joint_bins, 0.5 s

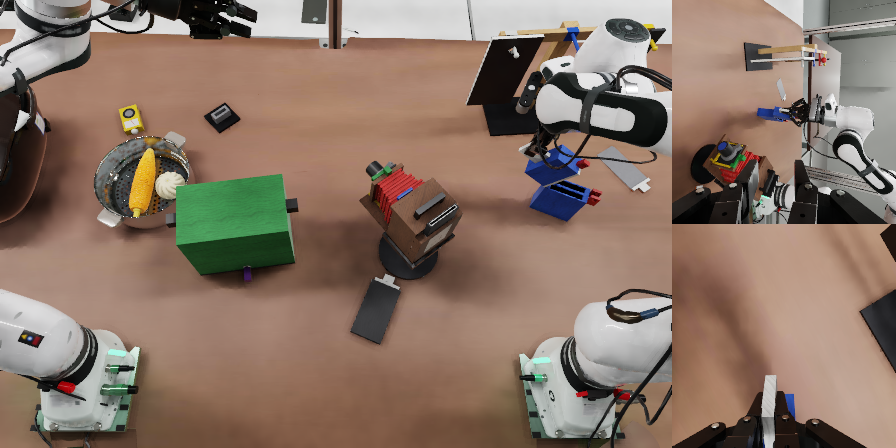R joints -5 -10 13 -141 6 134 -61, 463 -458 203, 2 5 -100, 91 -42 0, 11. L joints -17 -5 1 -114 -70 111 12, 517 158 502, 0 -91 -42, 1 -42 91, 33. Camera -151 -7 1105, 42 0 -91, 2 -100 1

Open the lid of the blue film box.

146 184 144 180 54 72 206 0 128 128 128 128 128 128 128 96
